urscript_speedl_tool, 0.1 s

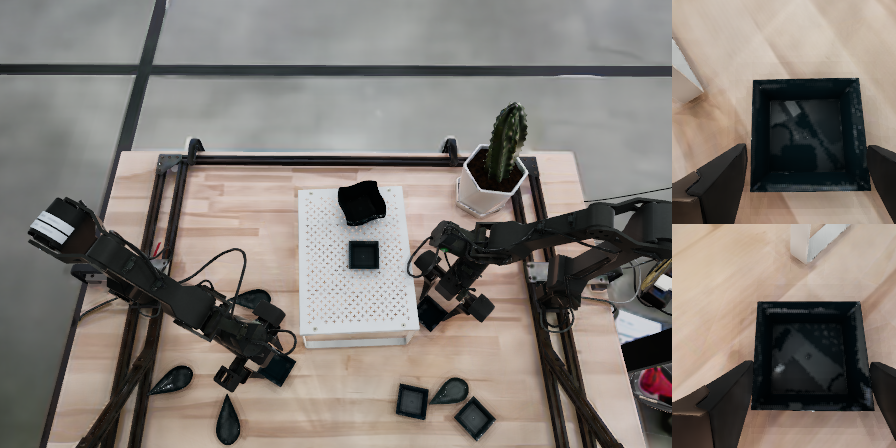R 221 1012 276, -45 77 -45, -70 1 71, 60. L -143 1008 156, 45 85 -27, -51 0 -86, 60. Camera 1040, 0 90 43, 100 0 0

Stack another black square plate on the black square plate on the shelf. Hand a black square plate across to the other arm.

speedl(in_tool([0.017, -0.002, -0.050, -0.13, 0.07, 0.07]), a=5) # right
rq_move(96) # right
speedl(in_tool([0.012, 0.008, -0.053, 0.11, 0.02, -0.13]), a=5) # left
rq_move(99) # left
